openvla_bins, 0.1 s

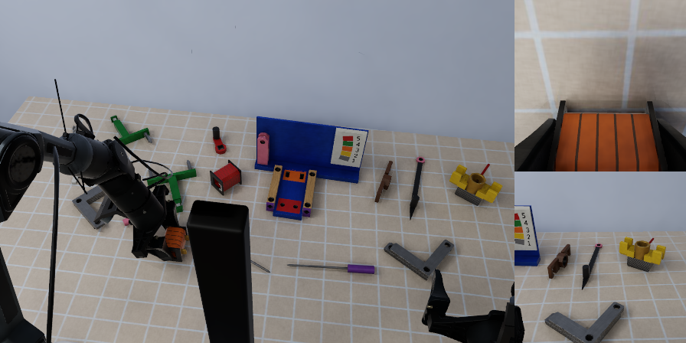R 300 155 661, 15 -57 80, 99 10 -12, 100. L -161 131 888, 34 67 66, 14 -73 67, 50. Camera 766, 0 -67 -74

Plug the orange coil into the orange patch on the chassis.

128 128 128 128 128 128 255 134 119 120 140 136 133 94
